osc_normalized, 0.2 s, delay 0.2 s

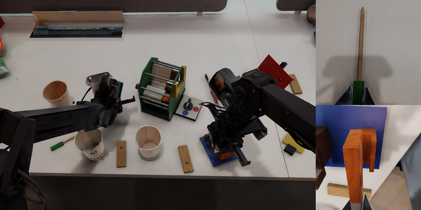R 315 -109 75, -4 17 -98, -93 -38 -3, 8. L 497 213 14, 68 20 -71, 29 -96 0, 11. Camera 8 8 711, 57 5 -82, 4 -100 -4

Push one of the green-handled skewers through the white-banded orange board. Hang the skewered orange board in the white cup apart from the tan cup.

[0.029, 0.057, 0.021, -0.018, -0.163, 0.154, 1.00, 0.000, 0.000, 0.000, 0.000, 0.000, 0.000, 1.00]
